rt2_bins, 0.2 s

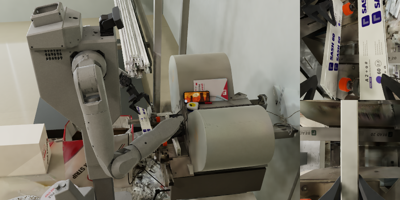R 445 -1 48, 4 47 -88, 100 -1 5, 21. L 290 179 137, 47 -62 -63, -82 -4 -57, 87. Camera 68 -1468 1340, 13 82 -56, 99 -15 0

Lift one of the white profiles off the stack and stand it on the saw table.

0 128 128 129 129 128 128 147 126 129 124 126 158 128 5
